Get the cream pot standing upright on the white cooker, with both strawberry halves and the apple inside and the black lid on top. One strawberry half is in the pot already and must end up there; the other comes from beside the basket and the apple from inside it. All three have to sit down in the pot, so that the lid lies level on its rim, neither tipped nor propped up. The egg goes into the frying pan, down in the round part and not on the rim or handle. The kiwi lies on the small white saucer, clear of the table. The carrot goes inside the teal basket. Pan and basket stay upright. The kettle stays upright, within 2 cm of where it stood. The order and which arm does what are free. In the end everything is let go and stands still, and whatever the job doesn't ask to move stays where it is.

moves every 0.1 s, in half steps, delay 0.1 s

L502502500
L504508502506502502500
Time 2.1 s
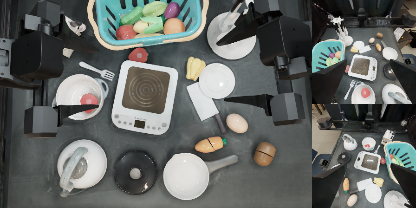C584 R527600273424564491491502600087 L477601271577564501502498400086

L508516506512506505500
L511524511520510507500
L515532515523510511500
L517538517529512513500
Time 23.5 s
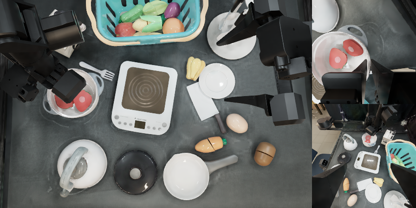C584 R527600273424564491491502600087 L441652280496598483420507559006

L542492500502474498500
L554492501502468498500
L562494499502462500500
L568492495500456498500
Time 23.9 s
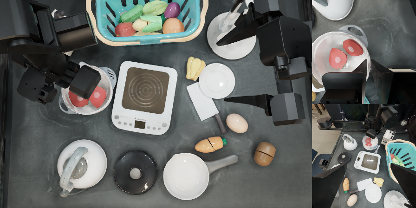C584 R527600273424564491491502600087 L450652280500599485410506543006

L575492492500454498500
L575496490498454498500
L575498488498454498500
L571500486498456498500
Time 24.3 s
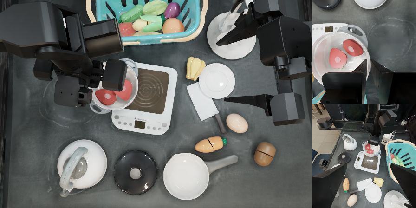C584 R527600273424564491491502600087 L465651278505599486401507513006

L567500483496458498500
L559500483496464498500
L549500484496470498500
L535500488498478500500
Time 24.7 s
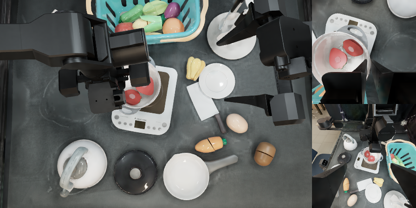C584 R527600273424564491491502600087 L477651275509599487401507485006

L520502493498486500500
L510500499
L502500500
hold
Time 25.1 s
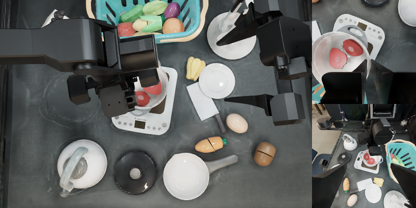C584 R527600273424564491491502600087 L481652274511599487403508477006

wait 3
L502512500
L504530500
L502536500
L498522500
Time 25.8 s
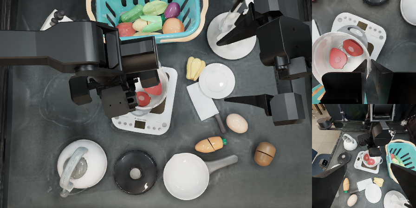C584 R527600273424564491491502600087 L481655274511599487403508477006

L498506500
hold
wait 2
L500500500500500500520
L500500500500500500520
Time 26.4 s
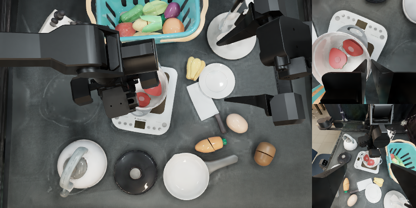C584 R527600273424564491491502600087 L481657274511599487403508477009

L500500500500500500513
hold
hold
hold
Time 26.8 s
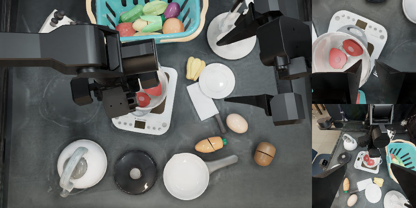C584 R527600273424564491491502600087 L481657274511599487403508477025

hold
L500488500
L500476500
L502468500
L500468500
L500468500
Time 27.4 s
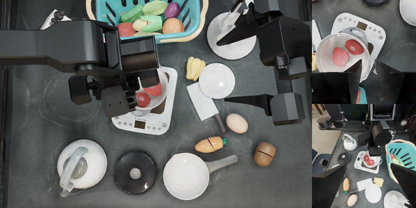C584 R527600273424564491491502600087 L481653274511599487403507477025

L500470500
L500482500
L500494500
hold
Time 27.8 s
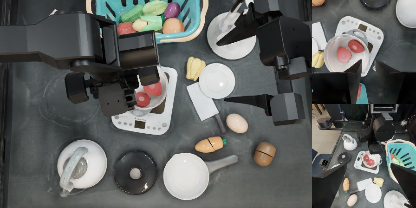C584 R527600273424564491491502600087 L481648274511599487403508477025

hold
L496496500
L484484499502500496500
L466468498504500492500
L448454499507500488500
L432450499509500486500
